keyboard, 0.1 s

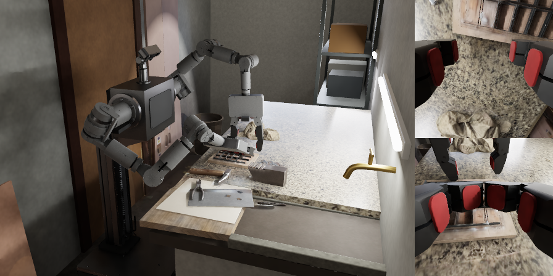R 179 742 1831, 43 48 77, 88 -4 -47, 1. L 212 763 1945, 6 100 -1, -96 6 27, 106. Camera 798, 0 34 94, 100 0 0

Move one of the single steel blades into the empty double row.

R> x1 L> x1
